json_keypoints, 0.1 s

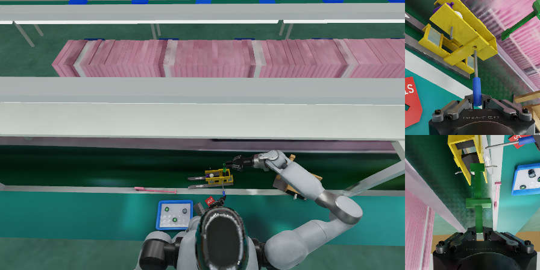R 473 -60 283, 12 86 -50, -99 14 0, 12. L 348 -68 101, 70 -51 -50, 7 -65 76, 14. Camera -81 37 1383, 57 3 -82, 2 -100 -2
{"right": {"points": [458.7, -162.7, 343.0, 488.9, -61.8, 283.4, 457.3, -57.3, 283.4]}, "left": {"points": [264.2, -6.5, 161.7, 349.0, -78.9, 114.2, 346.6, -57.1, 88.7]}}

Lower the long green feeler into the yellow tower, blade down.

{"right": {"points": [486.2, -163.2, 332.6, 496.9, -55.7, 279.5, 476.9, -55.5, 279.6]}, "left": {"points": [264.3, -6.6, 161.8, 348.7, -74.4, 109.1, 347.2, -61.5, 93.9]}}
